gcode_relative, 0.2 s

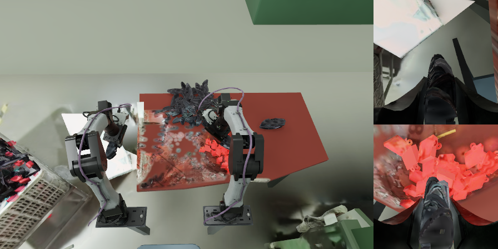R 334 -219 90, 7 18 -98, 77 -64 -6, 37. L 341 297 45, 18 -6 -98, -30 -96 0, 38. Camera -141 -41 969, 54 -2 -84, -2 -100 1

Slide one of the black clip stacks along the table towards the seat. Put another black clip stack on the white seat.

T1 G91 G1 X-0.1 Y28.8 Z-0.3 A0.2 B0.1 C-0.6 S0.0
T2 G91 G1 X-0.2 Y25.5 Z-12.9 A-0.3 B-0.2 C4.5 S0.0
